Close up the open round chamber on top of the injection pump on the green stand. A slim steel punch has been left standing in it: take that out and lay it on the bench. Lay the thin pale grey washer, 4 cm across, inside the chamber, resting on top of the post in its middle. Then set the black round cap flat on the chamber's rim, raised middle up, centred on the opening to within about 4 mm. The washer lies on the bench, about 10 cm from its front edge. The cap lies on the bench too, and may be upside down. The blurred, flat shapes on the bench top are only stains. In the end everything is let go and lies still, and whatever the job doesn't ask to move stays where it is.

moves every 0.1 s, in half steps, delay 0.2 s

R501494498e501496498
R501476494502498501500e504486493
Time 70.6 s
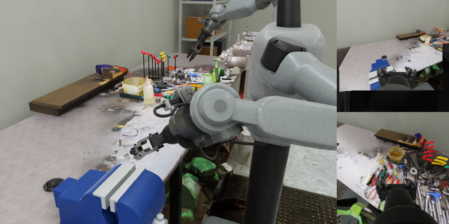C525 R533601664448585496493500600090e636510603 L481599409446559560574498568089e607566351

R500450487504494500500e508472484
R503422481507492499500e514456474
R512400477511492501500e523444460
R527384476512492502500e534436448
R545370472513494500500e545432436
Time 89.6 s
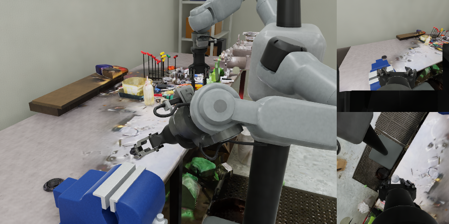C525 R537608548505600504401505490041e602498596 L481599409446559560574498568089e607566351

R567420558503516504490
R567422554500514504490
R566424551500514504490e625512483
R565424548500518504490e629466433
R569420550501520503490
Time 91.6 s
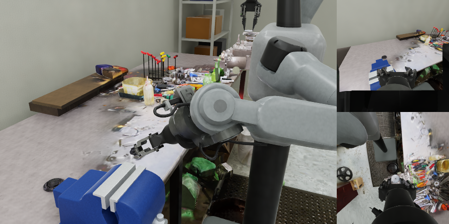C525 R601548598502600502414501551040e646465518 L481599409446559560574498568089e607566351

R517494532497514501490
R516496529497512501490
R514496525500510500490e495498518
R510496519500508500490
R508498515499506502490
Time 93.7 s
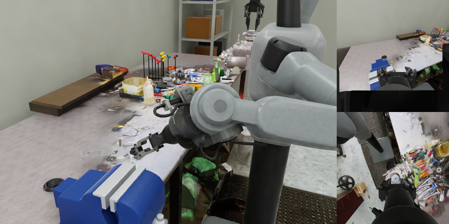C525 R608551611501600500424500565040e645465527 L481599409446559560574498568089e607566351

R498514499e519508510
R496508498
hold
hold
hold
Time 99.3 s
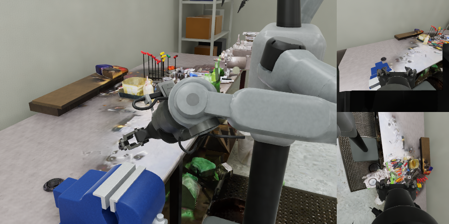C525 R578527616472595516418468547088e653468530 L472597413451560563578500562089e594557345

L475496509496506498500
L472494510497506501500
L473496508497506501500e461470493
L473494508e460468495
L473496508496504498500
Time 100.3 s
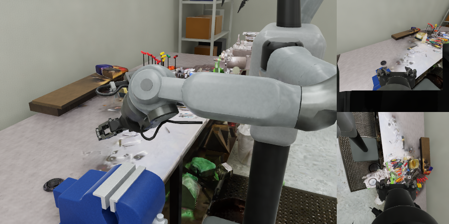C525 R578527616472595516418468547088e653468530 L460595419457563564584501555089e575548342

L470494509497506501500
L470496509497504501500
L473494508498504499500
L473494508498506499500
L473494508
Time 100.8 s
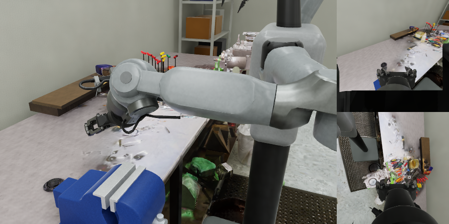C525 R578527616472595516418468547088e653468530 L453594422461565565586502550089e565548342

L472496510497504501500
L472496510496506500500
L472494510
L471492507498504499500
L473494508498506499500
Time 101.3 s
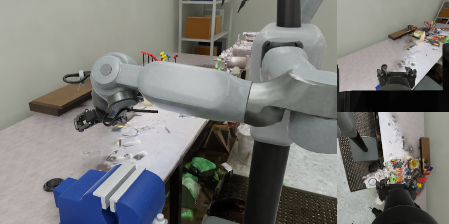C525 R578527616472595516418468547088e653468530 L447593425464566566589503546089e555548344

L470494509498504499500
L472494510497504501500
L472494510497504501500
L472494510498506499500
L472494510
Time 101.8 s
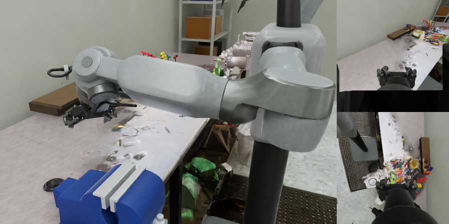C525 R578527616472595516418468547088e653468530 L440592428468568566591503541089e545549347

L470492509499504502500
L472494510497506501500
L469494511
L469492511498504499500
L470492509497506501500
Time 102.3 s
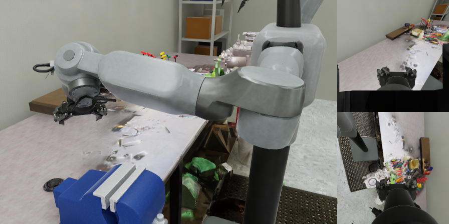C525 R578527616472595516418468547088e653468530 L434591431471569566593503537089e537549350

L472492510499504502500
L473498508498504499500
L472502510496504498500
L469504511496504500500
L472504510494504499500
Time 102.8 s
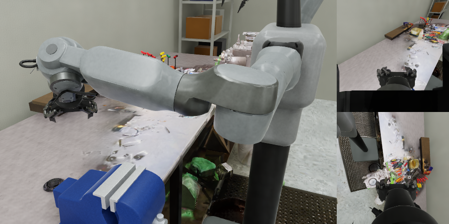C525 R578527616472595516418468547088e653468530 L427591434476571566595503532089e527549355

L472506510495504497500
L472506510496502498500
L471508507496502498500e472482523
L476508507495504497500e473480522
L479514505492502498500
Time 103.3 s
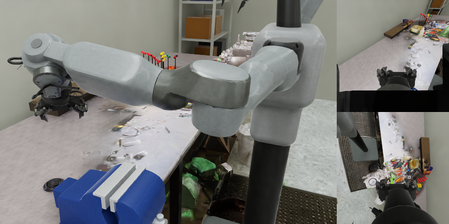C525 R578527616472595516418468547089e653468530 L420592437478574564596503529089e519549361

L479520505492500498500
L481522506493500496500
L481524506493500496500
L482524504492500498500
L482526504493502496500
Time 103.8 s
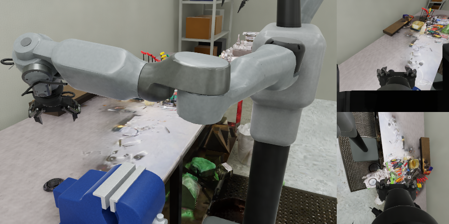C525 R578527616472595516418468547089e653468530 L415596439481579559596503527089e512546368

L483524507491502495500e474484527
L483524502490500497500e479482523
L486522501492498498500
L489526499493498496500
L493530501493498496500
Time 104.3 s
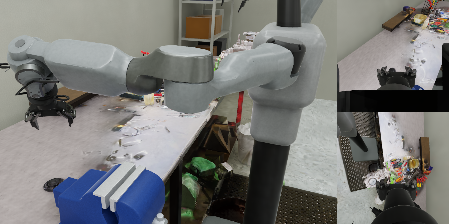C525 R578527616472595516418468547089e653468530 L411602441484583554597502526089e507544373

L493532501493498496500
L494532499490498497500
L491532500490498497500e485486519
L493530501491498495500e484484521
L492528498490498497500
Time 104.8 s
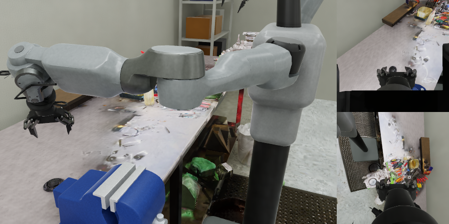C525 R578527616472595516418468547089e653468530 L409610442486587547596501527089e503544377

L494528499492496498500
L496532498493496496500
L496532498491498495500
L495532497490498497500
L496532500490496497500
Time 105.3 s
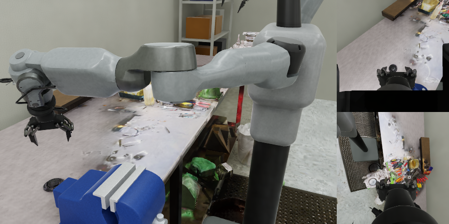C525 R578527616472595516418468547089e653468530 L408616442487590541596501529089e500542382

L495532497491496495500e488490523
L496530500493498496500e487488525
L494528494492498498500
L496528495490498497495
L496530498490496497495
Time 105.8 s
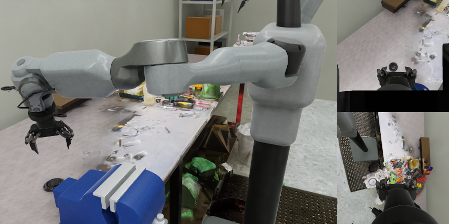C525 R578527616472595516418468547089e653468530 L407623442489593534595500531089e497542387

L496532500492496498500
L495532497493496496500
L496532498491498495500e485498533
L496530498490498497500e485496533
L494530494490498497500
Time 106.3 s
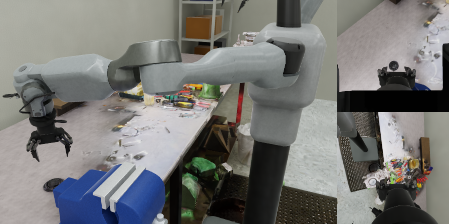C525 R578527616472595516418468547089e653468530 L406631442491596528594500533085e494543393

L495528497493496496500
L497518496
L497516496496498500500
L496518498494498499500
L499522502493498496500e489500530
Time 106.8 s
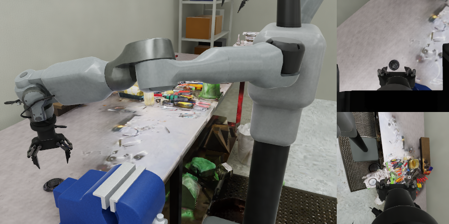C525 R578527616472595516418468547089e653468530 L404637442492597522594500535085e491544399

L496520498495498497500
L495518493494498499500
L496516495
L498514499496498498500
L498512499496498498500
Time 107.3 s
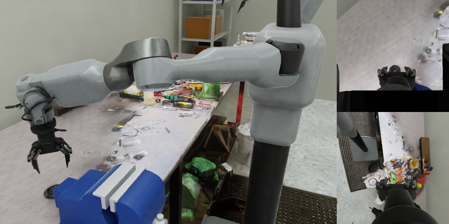C525 R578527616472595516418468547089e653468530 L404642442494598517593500537085e489545404

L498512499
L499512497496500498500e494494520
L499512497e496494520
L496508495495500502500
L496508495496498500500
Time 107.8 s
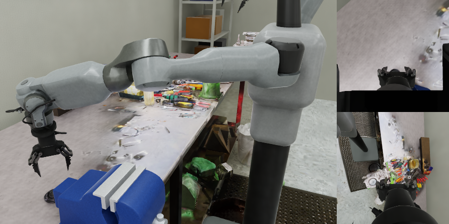C525 R578527616472595516418468547089e653468530 L404645443495599515593499537085e488546408

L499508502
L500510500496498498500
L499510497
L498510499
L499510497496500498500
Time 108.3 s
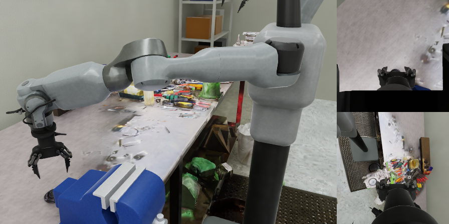C525 R578527616472595516418468547089e653468530 L403647442496599512592500538085e487547412

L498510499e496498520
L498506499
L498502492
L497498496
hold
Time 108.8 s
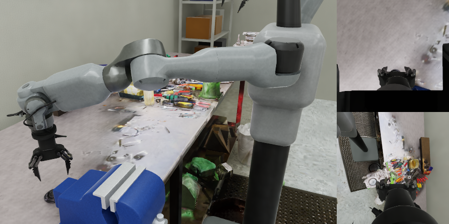C525 R578527616472595516418468547089e653468530 L403649442497599511592499538085e487547415

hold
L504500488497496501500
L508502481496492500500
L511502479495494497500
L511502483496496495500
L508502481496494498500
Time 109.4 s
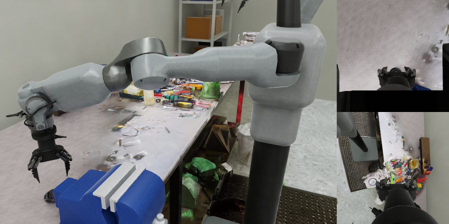C525 R578527616472595516418468547089e653468530 L404649439496600508591500542085e487546413

L505502482496494500500
L507502488e500488504
L506500492496498498500e499488511
L504500484495498497500
L505502491
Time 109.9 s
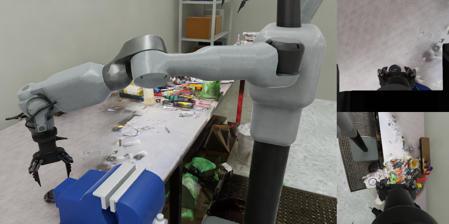C525 R578527616472595516418468547089e653468530 L406649435498600505589500546085e487545412

L502502488498496499500
L504502488
L506502489496498500500
L505502491496498498500e498486508
L506502494498498499500e498486512
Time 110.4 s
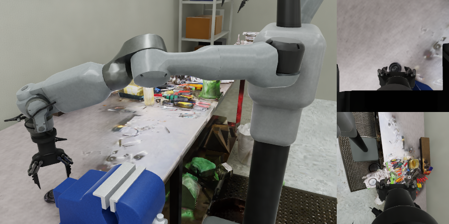C525 R578527616472595516418468547089e653468530 L406649433499600504588499547085e487544412

L500500487496498500500
L504500488
L505500491498496499500
L505500491
L504500493498498499500
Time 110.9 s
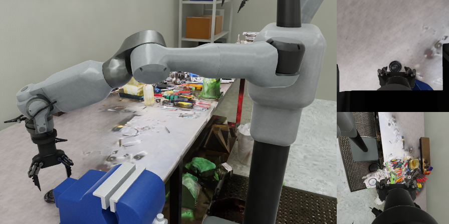C525 R578527616472595516418468547089e653468530 L408649431499600502587500550085e487542413

L504502493e498490512
L503502495e498490512
L501500494
hold
hold
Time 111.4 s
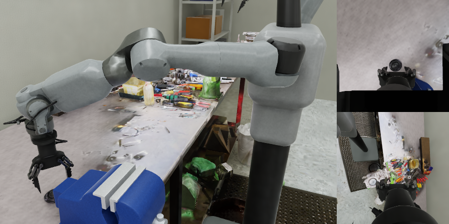C525 R578527616472595516418468547089e653468530 L408650429500600501586500551085e487540414

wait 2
L499506502
L499510502
L498514499
L498512499
L497510501e497502519
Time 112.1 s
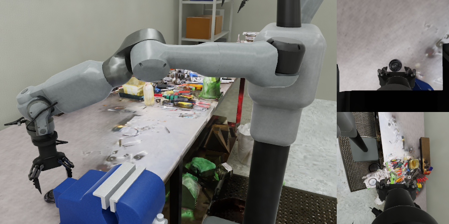C525 R578527616472595516418468547089e653468530 L408651429500600501586500551085e487541415

L498508504e496500520
L497506494
L496506495
L498508499
L498510499
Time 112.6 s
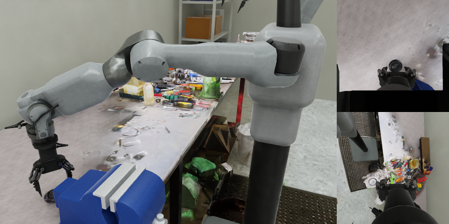C525 R578527616472595516418468547089e653468530 L408653429500600501586500551085e487542417

L497508501
L499508502e498504517
L500508504e498502517
L498508495
L497506496
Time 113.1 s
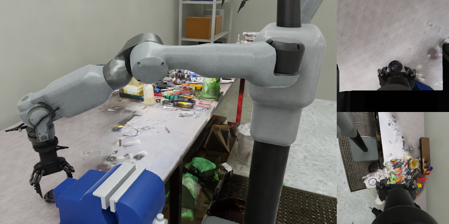C525 R578527616472595516418468547089e653468530 L408656430500600502586499551085e486543419

L499506497
hold
hold
hold
hold
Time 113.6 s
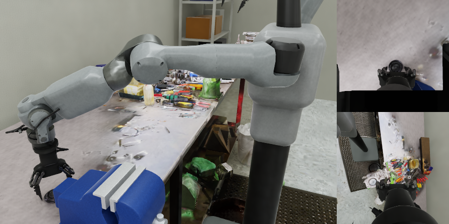C525 R578527616472595516418468547089e653468530 L408657429500600501586500551085e486544420

L499498502
hold
L500498500498498499473
L500498500498498499473
L500500500500500500482
L503502499500500500489
L503502499500500500489
L503502499500500500489
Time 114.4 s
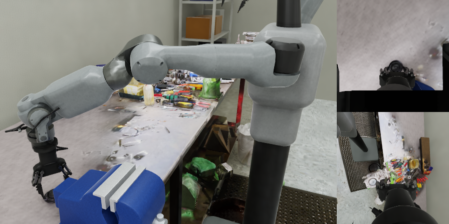C525 R578527616472595516418468547089e653468530 L407656430500600501586500551070e486544420

L503490499
L503478499
L502470505
L503470511e501468512
L506474514e500466516
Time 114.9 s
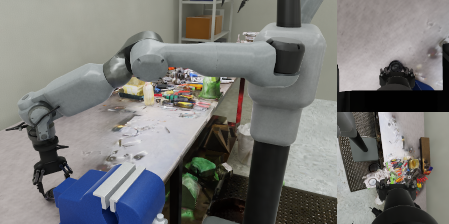C525 R578527616472595516418468547089e653468530 L408654430500600501586500551070e487541419

L505474512
L506472514
L507472517
L504474518
L505474516e503472520
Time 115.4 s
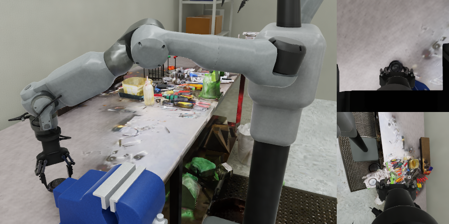C525 R578527616472595516418468547089e653468530 L410647433500600501586500551070e487533421

L505474516e505468525
L503472511
L504472514
L507472517
L506472519
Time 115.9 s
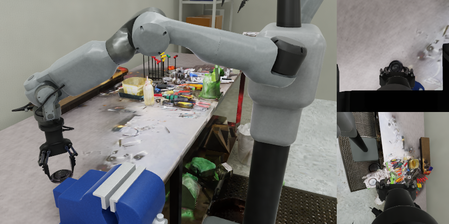C525 R578527616472595516418468547089e653468530 L412642437500600501586500551070e488526424

L507474517e506470531
L502482510e505480530
L497490494
L497498496
hold
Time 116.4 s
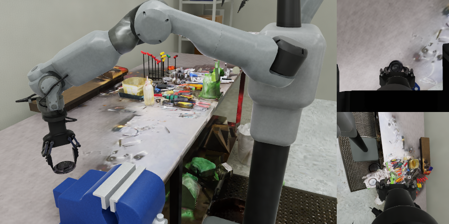C525 R578527616472595516418468547089e653468530 L414637440500600501586500551070e490521427

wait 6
L510504512499504497490e500500504
L541520547498516492490e501498512
L583538599498536487490e501494523
L623548643497554485490e503490533
L653542672499568486490e504488539
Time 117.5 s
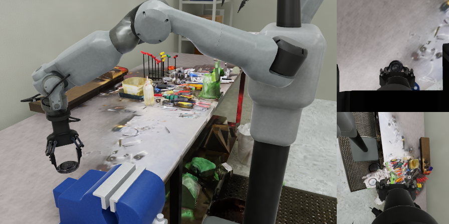C525 R578527616472595516418468547089e653468530 L421641448503600498592498540070e490520430

L677530691500580487490e507488542
L691516694505590491490e508488545
L693500686509592496490e509488543
L685484664511588501490e510488537
L665476637514576503490e508490532
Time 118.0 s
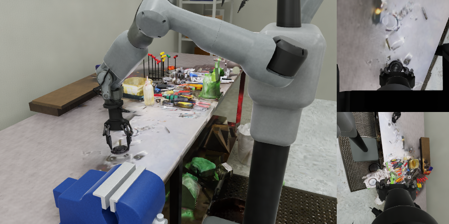C525 R578527616472595516418468547089e653468530 L462647493506600493594492468070e491517439

L633474603514560503490e507492524
L584482558508536502490e504496514
L538492522504514500490e502498505
L509498505
hold
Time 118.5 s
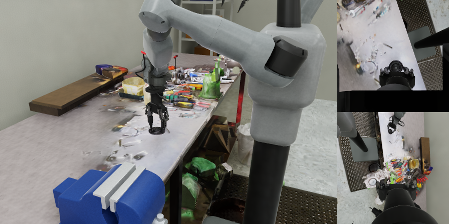C525 R578527616472595516418468547089e653468530 L489643516500600500571500429070e493515445

hold
hold
L500512500
L500524500
L498532499
L500530500
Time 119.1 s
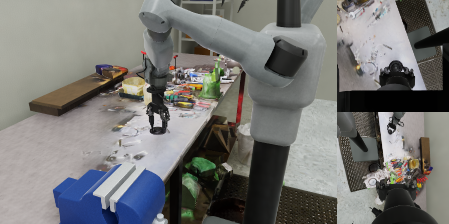C525 R578527616472595516418468547089e653468530 L489645516501600501571500430070e493516446

L500520500e504502518
L499520502e505500521
L495524502
L497530501
L500530500
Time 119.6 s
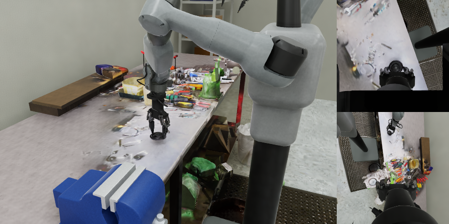C525 R578527616472595516418468547089e653468530 L489651516501600501571500430070e492519448

L499524502
L499520502
L499512502
L499504502
L500504500499500502517
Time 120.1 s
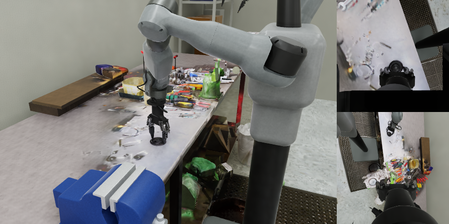C525 R578527616472595516418468547089e653468530 L489656516501600501571500430070e492522450

L500504500499500502517
L500504500500500500512
hold
hold
hold
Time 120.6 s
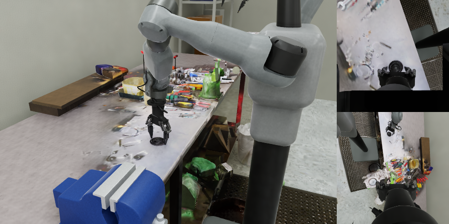C525 R578527616472595516418468547089e653468530 L489656516501600500571500430085e492522450

hold
L498488499
L499476497
L499468497
L501468498
L503470499
L500474491
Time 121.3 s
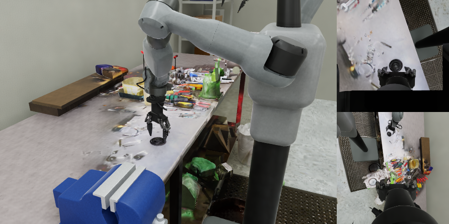C525 R578527616472595516418468547089e653468530 L488652515500600500571500430085e492520449

L500478484
L497480480e508474486
L495480479e508474486
L493480478501498498500
L494480477
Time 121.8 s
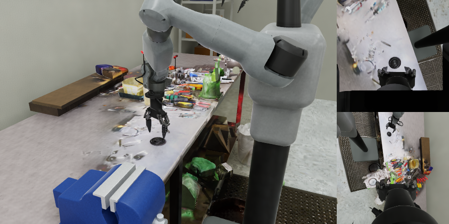C525 R578527616472595516418468547089e653468530 L487646512500600501571500430085e493514445

L494480477
L496482482
L496484482e510476490
L496482478e511474488
L494480477
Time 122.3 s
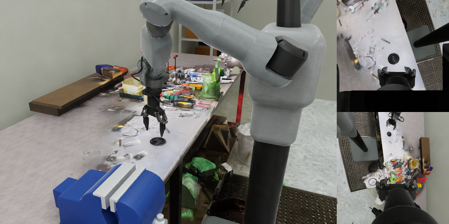C525 R578527616472595516418468547089e653468530 L485642507501600501572500431085e494510439

L496480478501498498500
L493482478
L493482478
L496482478
L495482479
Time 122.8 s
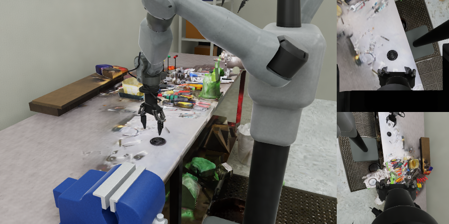C525 R578527616472595516418468547089e653468530 L483637501501600502573500431085e496505434

L495482479e514476487
L495482479501498498500e514476487
L494480477
L494480477
L493482478
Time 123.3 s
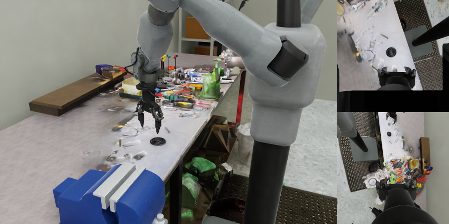C525 R578527616472595516418468547089e653468530 L481632496502600502573500432085e499501430

L495482479
L496480478
L495482479501498498500
L495484479
L495482479e513482484
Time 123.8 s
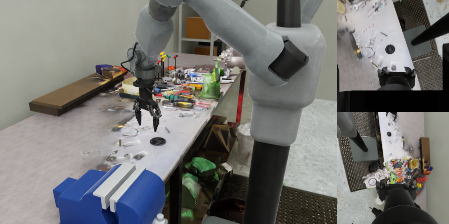C525 R578527616472595516418468547089e653468530 L479628491502600502573500432085e501498424

L495480479e516482483
L494480477
L494482477501500498500
L495482479
L493482478
